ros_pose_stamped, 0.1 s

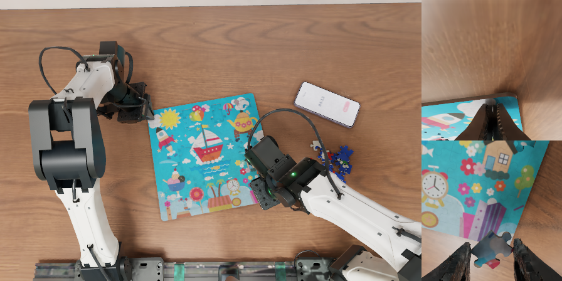R 195 -96 64, 17 7 -98, 44 -90 2, 36. L 401 208 20, -2 -36 -93, 100 -7 0, 0. Camera 27 30 890, 33 1 -95, 0 -100 -2
right_pose: {position: {x: 0.1952, y: -0.0957, z: 0.0641}, orientation: {x: -0.969, y: -0.227, z: -0.092, w: 0.013}}
right_gripper: {position: 0.0361}
left_pose: {position: {x: 0.4011, y: 0.2077, z: 0.0198}, orientation: {x: 0.719, y: 0.670, z: -0.135, w: 0.127}}
left_gripper: {position: 0.0000}

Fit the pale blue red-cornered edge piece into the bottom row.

right_pose: {position: {x: 0.1924, y: -0.0674, z: 0.0640}, orientation: {x: -0.934, y: -0.346, z: -0.088, w: 0.029}}
right_gripper: {position: 0.0322}
left_pose: {position: {x: 0.3924, y: 0.2089, z: 0.0089}, orientation: {x: 0.720, y: 0.670, z: -0.141, w: 0.109}}
